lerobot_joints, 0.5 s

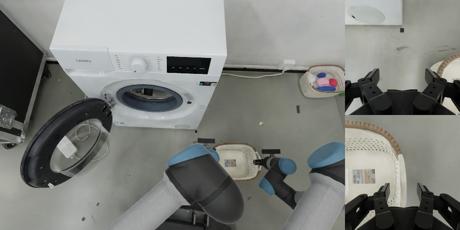R joints -218 -2 99 -195 -83 -41, 497 -438 169, 17 1 -98, 5 -100 0, 49. L joints -228 -6 90 -185 -75 -47, 554 -68 208, 31 3 -95, 2 -100 -2, 79. Camera 347 101 1374, 34 2 -94, 5 -100 0
{"right_j1.pos": -218.5, "right_j2.pos": -2.0, "right_j3.pos": 99.5, "right_j4.pos": -194.8, "right_j5.pos": -83.3, "right_j6.pos": -41.0, "right_grip.pos": 57, "left_j1.pos": -227.6, "left_j2.pos": -5.6, "left_j3.pos": 89.8, "left_j4.pos": -185.4, "left_j5.pos": -75.4, "left_j6.pos": -47.1, "left_grip.pos": 93}

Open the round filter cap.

{"right_j1.pos": -218.5, "right_j2.pos": -2.1, "right_j3.pos": 99.5, "right_j4.pos": -194.8, "right_j5.pos": -83.3, "right_j6.pos": -41.0, "right_grip.pos": 57, "left_j1.pos": -219.2, "left_j2.pos": 17.2, "left_j3.pos": 71.7, "left_j4.pos": -218.3, "left_j5.pos": -65.3, "left_j6.pos": -27.3, "left_grip.pos": 100}
